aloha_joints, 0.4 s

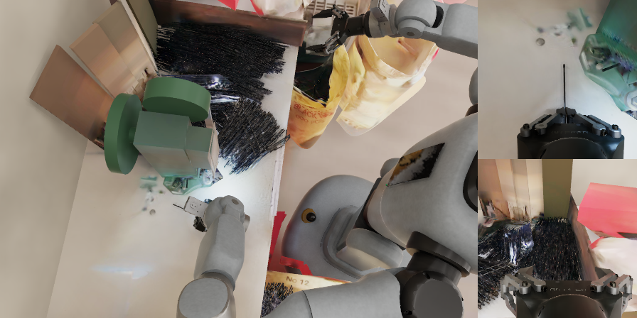R joints -107 40 55 124 48 -34 -6, 431 -349 217, 80 21 -56, 27 -96 1, 102. L joints 153 50 -62 -100 -146 -5 -33, 470 247 10, 35 4 -94, 12 -99 0, 3. Camera 287 314 1270, 12 -22 -97, -87 -49 0
[2.670, 0.868, -1.085, -1.740, -2.549, -0.090, -0.583, 0.03, -1.866, 0.693, 0.956, 2.169, 0.840, -0.590, -0.112, 1.00]

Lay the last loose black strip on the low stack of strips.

[2.662, 0.863, -1.082, -1.752, -2.548, -0.091, -0.587, 0.00, -1.866, 0.693, 0.956, 2.169, 0.840, -0.590, -0.112, 1.00]
